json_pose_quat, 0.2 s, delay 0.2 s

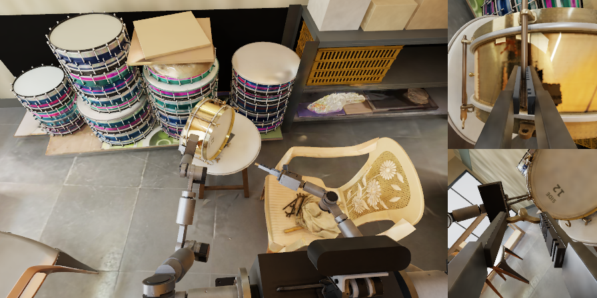R 533 15 369, 54 84 -1, 57 -37 -74, 31. L 711 323 331, 83 -7 -55, 50 -32 80, 5. Camera -46 230 1328, 58 -4 -81, -7 -100 1
{"right": {"position": [0.533, 0.015, 0.369], "rotation": [0.558, -0.707, -0.062, -0.430], "gripper": 0.031}, "left": {"position": [0.711, 0.323, 0.331], "rotation": [0.302, 0.725, 0.498, 0.368], "gripper": 0.005}}

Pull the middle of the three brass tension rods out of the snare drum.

{"right": {"rotation": [0.559, -0.707, -0.063, -0.429], "gripper": 0.000}, "left": {"position": [0.724, 0.344, 0.331], "gripper": 0.004}}
